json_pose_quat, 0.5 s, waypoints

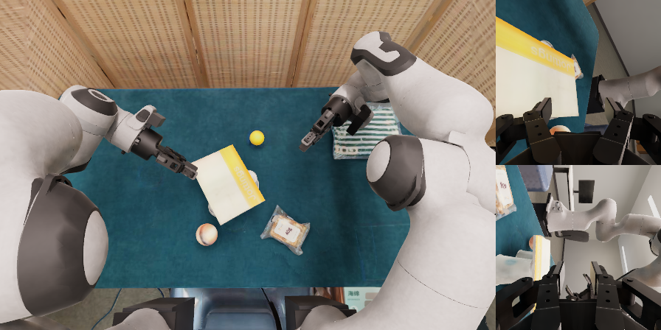R 490 -204 193, -71 71 -3, -3 1 100, 30. L 412 108 188, -41 -80 -44, -53 -18 83, 61. Camera 161 -41 851, 37 0 -93, -1 -100 -1
{"right": {"position": [0.490, -0.204, 0.193], "rotation": [0.264, 0.279, -0.660, -0.646], "gripper": 0.030}, "left": {"position": [0.412, 0.108, 0.188], "rotation": [0.530, 0.768, -0.359, -0.019], "gripper": 0.061}}

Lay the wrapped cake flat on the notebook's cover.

{"right": {"position": [0.498, -0.200, 0.185], "rotation": [0.271, 0.271, -0.654, -0.652]}, "left": {"position": [0.320, -0.031, 0.198], "rotation": [0.319, 0.710, -0.628, 0.000], "gripper": 0.085}}
